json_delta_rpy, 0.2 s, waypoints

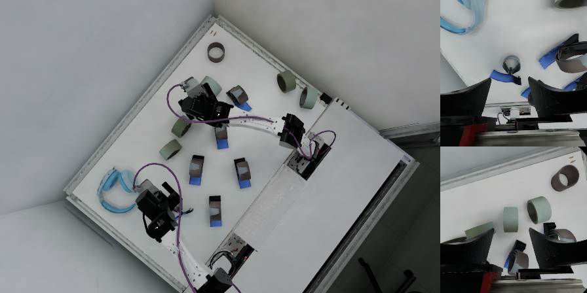R 524 -155 155, 68 -21 -70, -29 -96 1, 87. L 363 258 149, 35 1 -94, -16 -99 -6, 89. Camera 292 -6 1184, 4 -6 -100, -78 -62 1

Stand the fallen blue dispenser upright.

{"right": {"position": {"x": 0.0, "y": -0.3, "z": 0.1}}, "left": {"position": {"x": -8.8, "y": 0.2, "z": -21.0}, "rotation": {"roll": 0.9, "pitch": 12.9, "yaw": -6.8}, "grip": 0.98}}
